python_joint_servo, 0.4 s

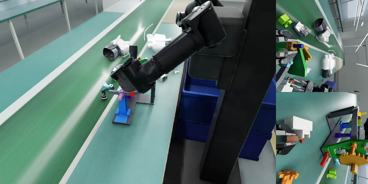R joints 138 -119 -38 -60 -58 -72 4, 224 -338 27, 44 75 -48, 86 -50 1, 16. L joints -55 31 -99 -97 52 -4 0, 388 -137 191, 26 -92 -29, -96 -26 -3, 23. Camera 52 989 788, 21 -79 -57, -97 -26 0
right.servo_j([2.409, -2.078, -0.661, -1.054, -1.007, -1.255, 0.069])
right.gripper.move(0.016)
left.servo_j([-0.965, 0.548, -1.724, -1.688, 0.910, -0.071, 0.006])
left.gripper.move(0.023)

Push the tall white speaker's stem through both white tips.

right.servo_j([2.414, -2.080, -0.662, -1.047, -1.014, -1.258, 0.074])
right.gripper.move(0.036)
